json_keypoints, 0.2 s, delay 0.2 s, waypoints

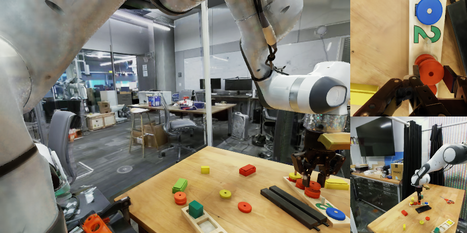R 658 -202 56, -1 1 -100, -73 68 1, 36. Camera 43 -293 366, 64 74 -20, 76 -65 -3
{"arm": {"points": [659.1, -202.2, 175.8, 678.5, -220.6, 55.6, 637.9, -182.6, 56.1]}}

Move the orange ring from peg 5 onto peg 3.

{"arm": {"points": [661.5, -202.7, 171.9, 668.4, -209.2, 51.9, 653.8, -195.5, 52.0]}}
